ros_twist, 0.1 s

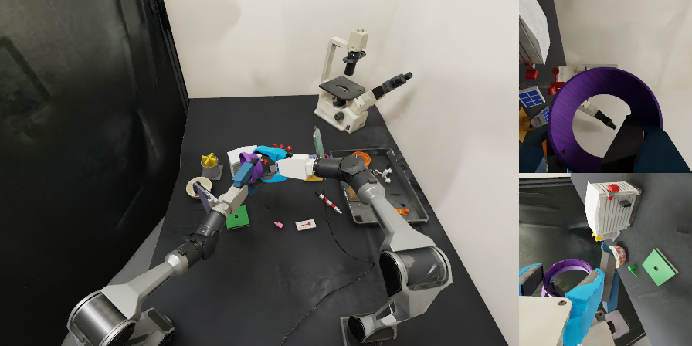R 443 4 265, 49 77 -40, -43 -19 -88, 82. L 428 43 265, 93 -36 4, -4 2 100, 109. Camera -112 -6 858, 66 1 -75, 1 -100 -1

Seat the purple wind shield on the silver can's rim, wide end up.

right_twist: {linear: {x: 0.000, y: 0.000, z: 0.000}, angular: {x: 0.00, y: 0.00, z: 0.00}}
right_gripper: {position: 0.106}
left_twist: {linear: {x: 0.000, y: 0.000, z: 0.000}, angular: {x: 0.00, y: 0.00, z: 0.00}}
left_gripper: {position: 0.101}
